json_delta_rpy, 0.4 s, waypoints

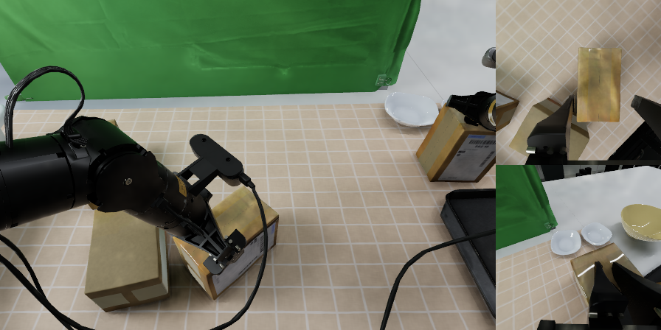R 459 -418 155, 72 -36 -60, -45 -89 0, 22. L 240 62 130, 26 -27 -93, -73 -69 0, 99. Camera 14 1 519, 67 2 -75, 0 -100 -2

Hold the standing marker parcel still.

{"right": {"position": {"x": 0.2, "y": -0.5, "z": -0.9}, "rotation": {"roll": 0.1, "pitch": 0.1, "yaw": -0.1}}, "left": {"position": {"x": 6.5, "y": -4.7, "z": -17.1}, "rotation": {"roll": 3.4, "pitch": 3.4, "yaw": 0.1}, "grip": 1.00}}
